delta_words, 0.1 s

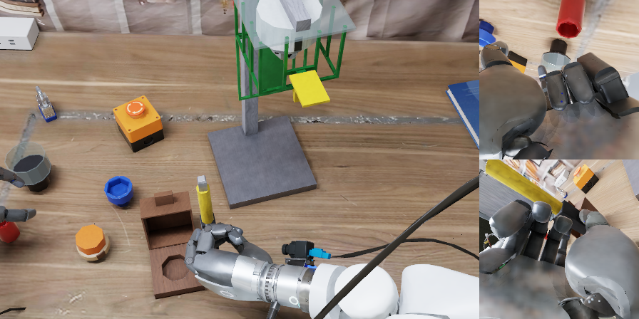R -59 762 442, -29 18 94, 96 6 28, 18, tips -44 -146 236, -46 -177 238, -11 -127 172, 11 -127 167, 23 -134 139. L -386 799 522, 44 87 25, -50 1 87, 54, tips -79 133 221, -79 202 222, -32 148 127, -13 150 125, 2 166 111. Camera 892, -2 80 61, 100 2 0

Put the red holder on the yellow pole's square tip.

R right 0 tipaway 0 close 18t499501500i500500500m500500500r500500500 L left 18 down 4 near 6 tipaway 0 close 1m500500500r500500500
